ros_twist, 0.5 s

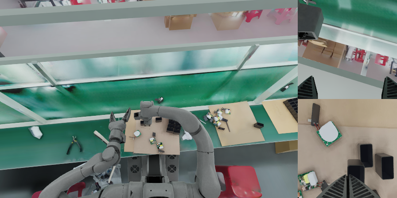R 471 52 116, 0 -1 -100, 100 1 0, 0. L 475 230 371, 94 0 -35, -10 95 -28, 119. Camera 39 36 1324, 49 0 -87, 0 -100 0

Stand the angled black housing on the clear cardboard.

right_twist: {linear: {x: -0.012, y: 0.031, z: -0.108}, angular: {x: 0.01, y: 0.00, z: 0.07}}
right_gripper: {position: 0.000}
left_twist: {linear: {x: 0.000, y: 0.000, z: 0.000}, angular: {x: 0.00, y: 0.00, z: 0.00}}
left_gripper: {position: 0.119}
